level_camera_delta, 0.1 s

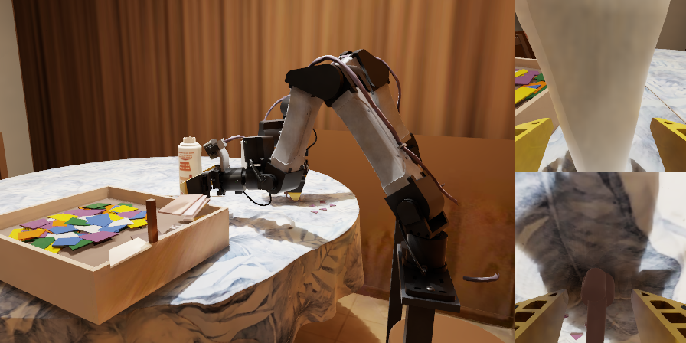R 111 304 1074, 4 100 -2, 18 1 98, 59. L -159 235 935, -97 10 22, 22 1 98, 94. Camera 326, 0 22 98, 100 0 0

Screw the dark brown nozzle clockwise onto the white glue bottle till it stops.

R496502501503497502501 L496500501499500501500
